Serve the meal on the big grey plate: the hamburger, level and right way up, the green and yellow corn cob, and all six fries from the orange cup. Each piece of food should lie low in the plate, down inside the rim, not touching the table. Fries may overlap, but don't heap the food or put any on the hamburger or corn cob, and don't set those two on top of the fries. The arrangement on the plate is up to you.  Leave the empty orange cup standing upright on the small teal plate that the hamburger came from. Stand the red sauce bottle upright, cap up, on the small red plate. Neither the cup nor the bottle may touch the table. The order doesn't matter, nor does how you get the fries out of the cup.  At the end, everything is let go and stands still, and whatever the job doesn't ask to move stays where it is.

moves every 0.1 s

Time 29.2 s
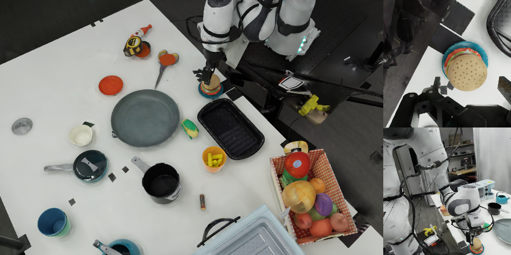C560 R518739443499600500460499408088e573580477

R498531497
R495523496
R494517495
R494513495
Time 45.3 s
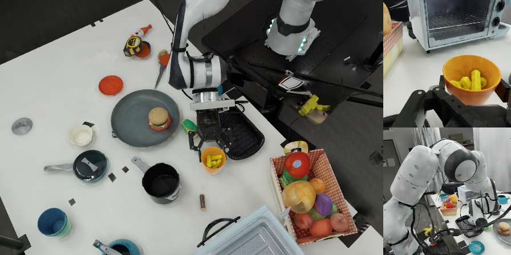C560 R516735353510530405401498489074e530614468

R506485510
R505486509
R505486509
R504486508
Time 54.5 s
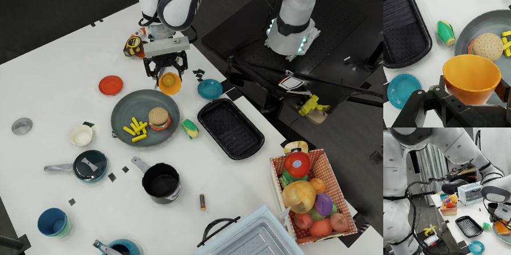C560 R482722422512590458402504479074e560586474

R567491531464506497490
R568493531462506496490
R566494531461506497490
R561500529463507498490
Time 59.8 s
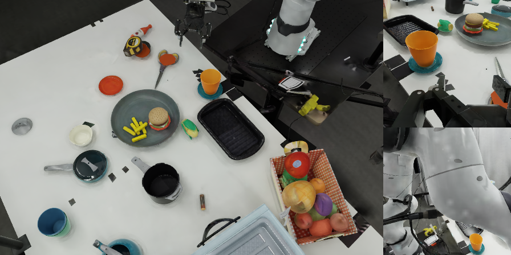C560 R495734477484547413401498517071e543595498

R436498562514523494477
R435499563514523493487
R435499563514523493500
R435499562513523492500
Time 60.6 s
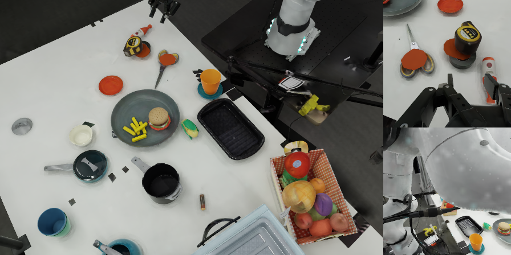C560 R460732514457571444420499560053e544595498

R451518532508513492500
R461522517505509494500
R470524507503505495500
R480520502502502496500
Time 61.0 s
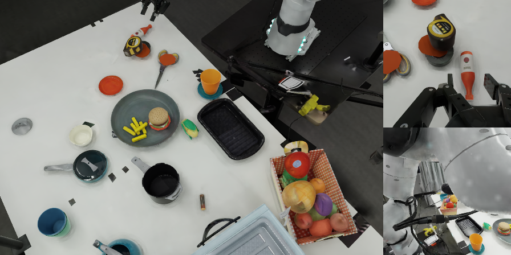C560 R451736520455575452426500568053e539599497

R485514500502501497500
R488508500
R489505499
R490503499
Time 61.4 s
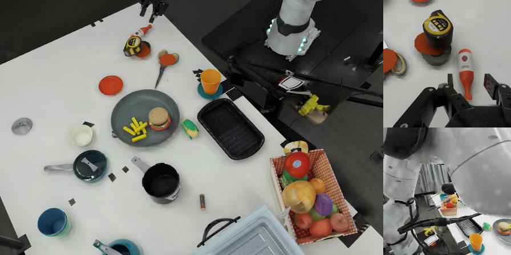C560 R450738520456576453427500568053e537601496

R491504499
R493504499
R496504500
R498503501
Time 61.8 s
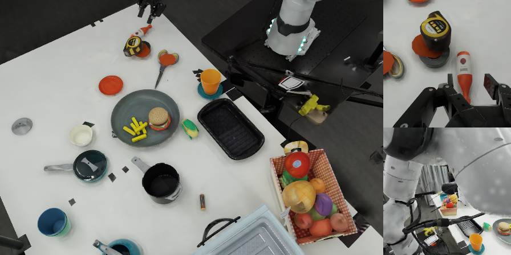C560 R448738519456577453427500568053e535602495

hold
hold
hold
R501498499
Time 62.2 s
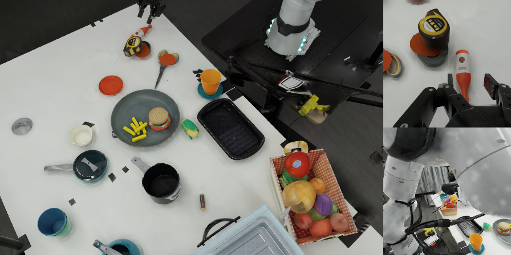C560 R448739520457577454427500568053e535603495

R501498498
R501498498
R501498498
R501498498
R501498498
R496506495
R492513492
R486525486
R481535483
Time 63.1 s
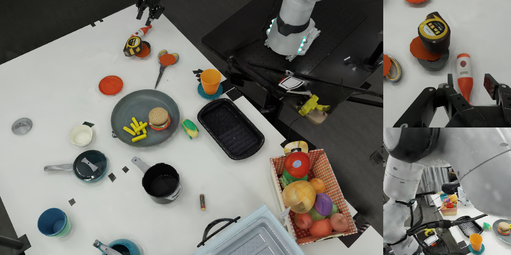C560 R446741517456576453428501569053e533604494

R481537485
R482535489
R486528494
R488521497
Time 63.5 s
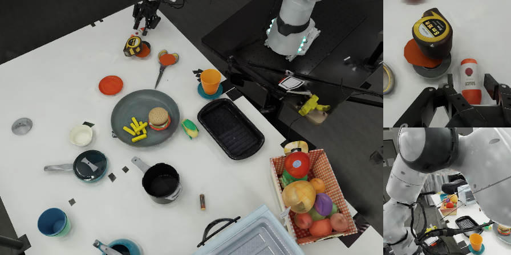C560 R442749512457576452428503569053e528610493

R491515500
R493512501
R495509502
R496507502
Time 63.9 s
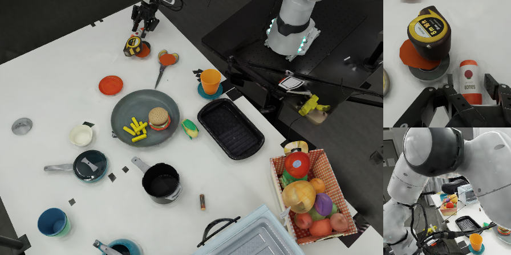C560 R441751512457576452428502569053e527612492

R497506502
R497506502
R498506502502499501460
R498506503502499501460
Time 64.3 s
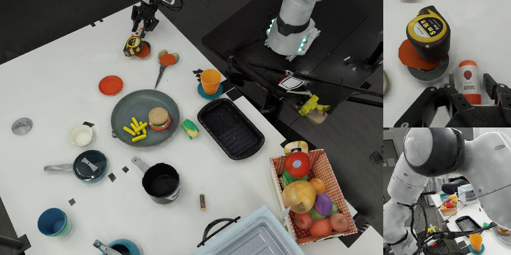C560 R440751512457577452428502569045e527612492

R499506502501499501460
R499504502501499501461
R499502502500500501470
R500502502500500500472
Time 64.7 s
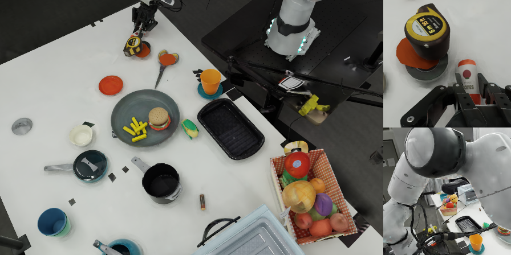C560 R440752512456577453427500568029e527613493

R501493502500500500472
R501483501500500500472
R501471500
R502458499
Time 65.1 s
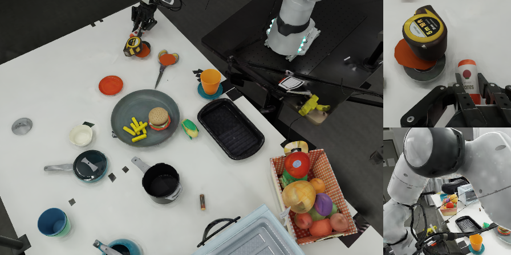C560 R439750513455576453427499568029e527612493

R504456499
R507459498
R511470496499501497490
R514481494499500497490
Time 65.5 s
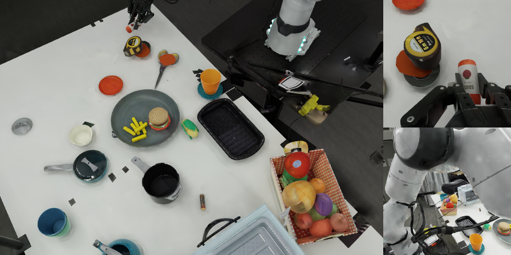C560 R436742514454576454427497568029e530608493

R515488493499500496490
R515491494499500496490
R514491494499500496490
R512490494499500496490
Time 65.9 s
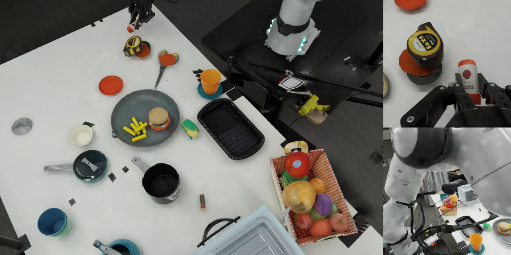C560 R438741514455576453427498568029e531607493

R510489494
R507491495
R504494497
R502498500
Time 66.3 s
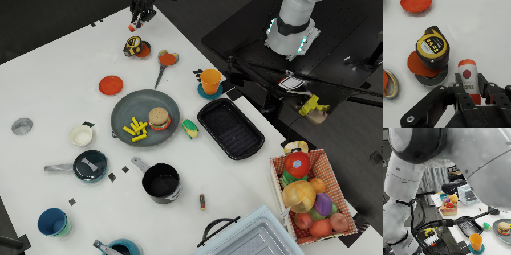C560 R440738512457577453427500568029e533604492

hold
R499502501
R499502500
R498502500
R498502500
R498502500
R498502500
R498502500
R498502500
R498502501
R498502501
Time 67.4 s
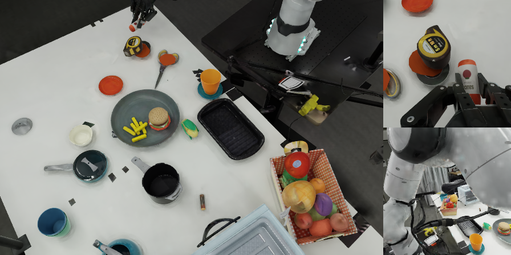C560 R440739512457577453427501568029e533604492

R498501501
R497501501
R497500501
R498500501
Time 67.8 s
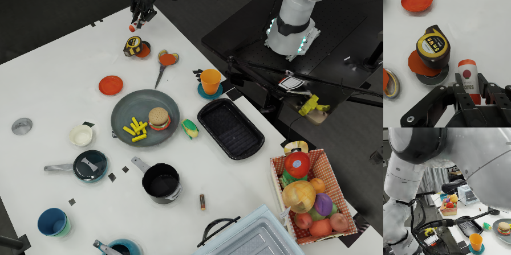C560 R440739512457577453427501568029e533604492

hold
hold
hold
R499494497502498498490
R498488493505495496490
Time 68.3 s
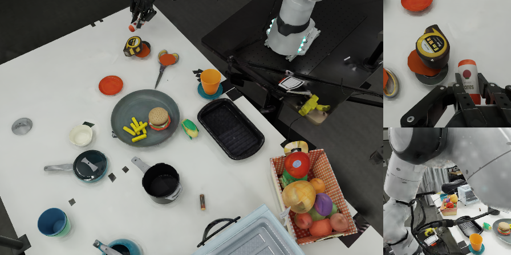C560 R440739512458578453426501567029e533604491

R496476485511491491490
R495466477516487488490
R492459468521484486490
R490457462525483486490
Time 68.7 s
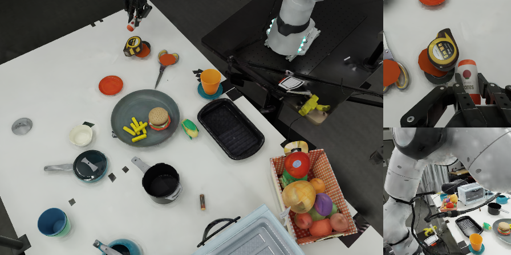C560 R439731506477589460415503553029e535602486

R489462459527483488490
R488469458528482489490
R487478456528482491490
R486484454528481491490
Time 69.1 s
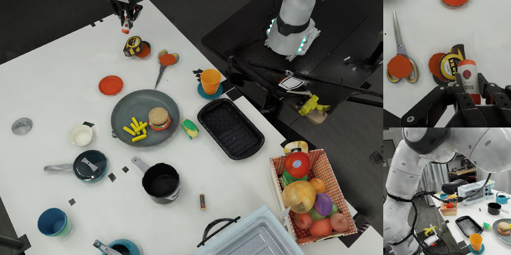C560 R436722492495599484406501535029e539601474

R484491451530480492490
R480496449531480493490
R477500446532479495490
R475502445533479497490
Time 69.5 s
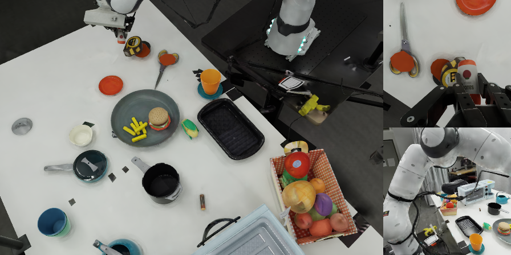C560 R432720476503599514401502513029e539606460

R475504445534478499490
R474505445534478501490
R474509448533478503490
R474512450533478505490
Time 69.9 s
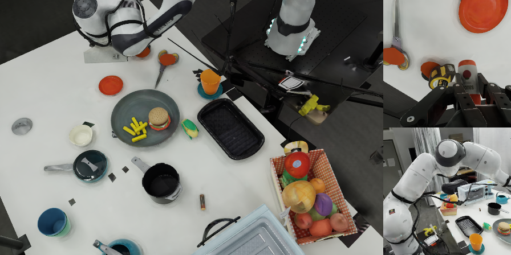C560 R427723460497589545400501491029e540619445

R476519456531479506490
R478525460529479507490
R481532466526481508490
R482536470522483508490
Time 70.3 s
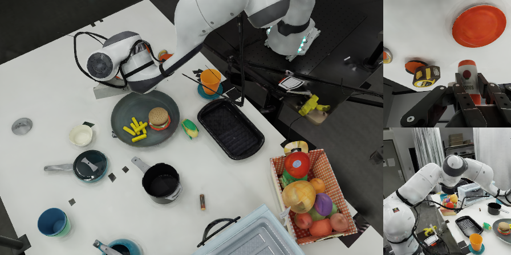C560 R424732450483573567404502472029e541635433

R484536478515488507490
R485534484508491506490
R487525488503494504490
R488516490501496503490
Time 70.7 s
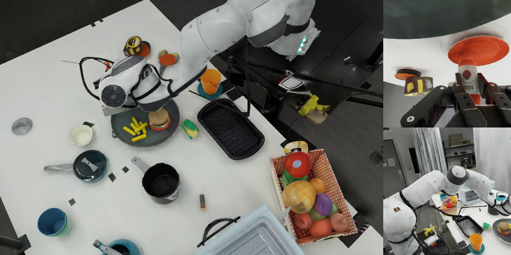C560 R422743448476564573406503466029e541647430

R489509489499497503490
R490506488498497503490
R492505488498497502490
R494505488498497502490
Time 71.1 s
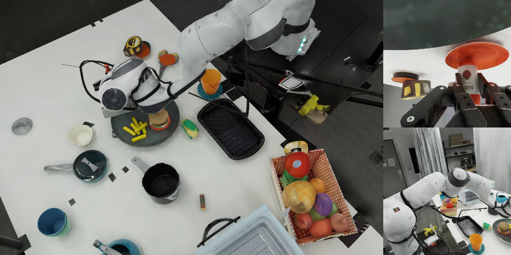C560 R421746448475563573406502466029e541650430

R494504488498497502490
R494503488498497501490
R494502488498497501490
R494501488497497501490
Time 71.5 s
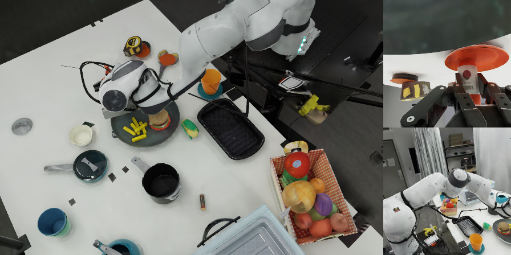C560 R421747448475563574406502466029e540650430

R495500488497497501490
R496500488497497501490
R497500489498498501490
R499500492
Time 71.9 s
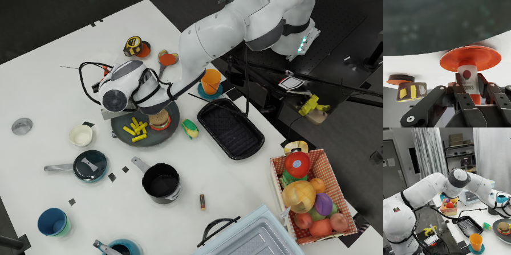C560 R419746446473564572407500464029e540650430

R501501495
R502502497
R502502499
R502501500
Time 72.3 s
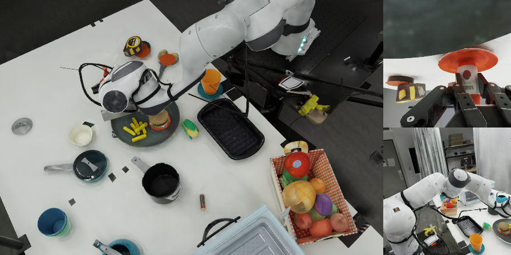C560 R419747445472564572407500464029e540651430

hold
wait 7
R501500501500500500540
R501500501500500500540
R501500501500500500540
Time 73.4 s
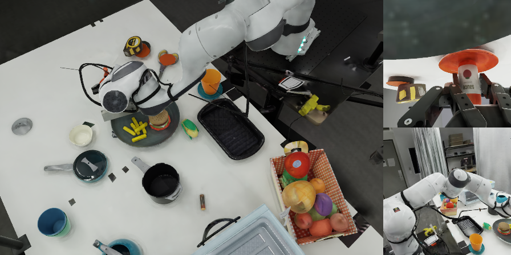C560 R420747445472564572407500464042e540651430

R501499501500500500536
R500499500500500500528
R500499500500500500519
R499498500500500500510
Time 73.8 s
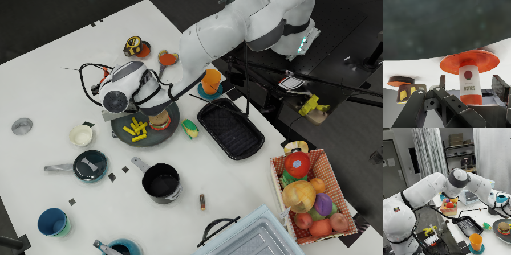C560 R420747445473564572407501464074e541651430

hold
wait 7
R503493492
R506487485
R515475472498500499500
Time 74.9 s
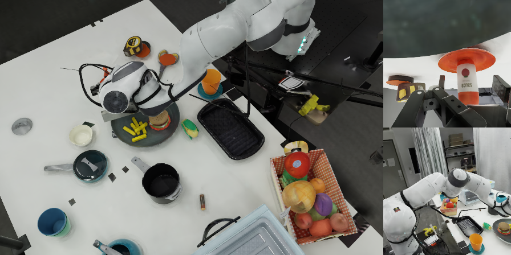C560 R420745443471564571407500463075e542649429

R524465463497500498500
R543465461492499495500
R559469463487499492500
R575477466482497489500
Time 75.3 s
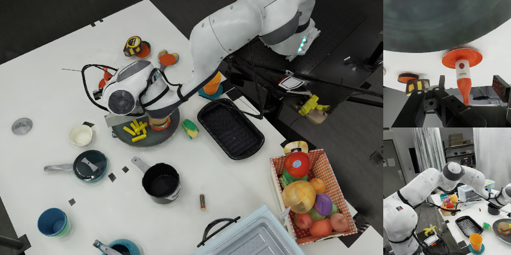C560 R428736429471570565408497461075e549639426

R584485466478495487500
R590491466475494485485
R594493465474494484485
R594493464474493484489
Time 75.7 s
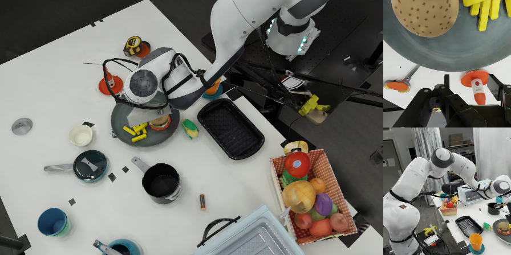C560 R450733416477585546410498457061e561618428

R592491464474493484500
R591490463474493484500
R588488463475493485500
R581489466477493486500
